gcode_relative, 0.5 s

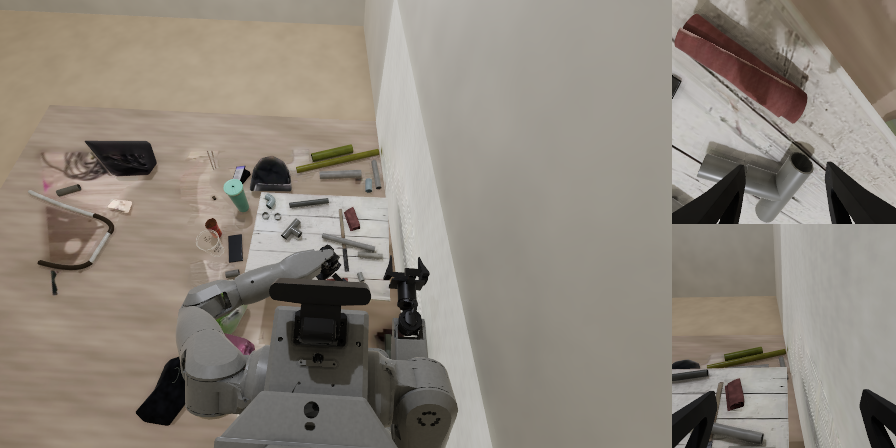R 402 -241 365, 99 0 -11, 0 -100 -2, 89. L 436 31 87, 5 9 -99, -72 70 3, 49. Camera -31 -33 1440, 46 2 -89, 5 -100 1

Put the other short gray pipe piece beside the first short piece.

T1 G91 G1 X-0.5 Y2.0 Z0.3 A0.0 B-0.2 C0.3 S89.0
T2 G91 G1 X9.8 Y-114.5 Z-4.8 A-2.1 B0.7 C-19.2 S49.9
